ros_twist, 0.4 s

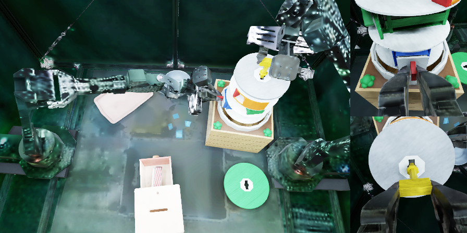R 157 -250 422, -1 -2 -100, 18 98 -2, 42. L 157 -153 227, 0 -94 -35, -100 0 -1, 7. Camera -232 -27 927, 41 2 -91, 5 -100 1

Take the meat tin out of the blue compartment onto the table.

right_twist: {linear: {x: 0.000, y: 0.000, z: 0.000}, angular: {x: 0.00, y: 0.00, z: 0.00}}
right_gripper: {position: 0.000}
left_twist: {linear: {x: -0.001, y: 0.026, z: -0.001}, angular: {x: 0.00, y: 0.00, z: 0.00}}
left_gripper: {position: 0.000}
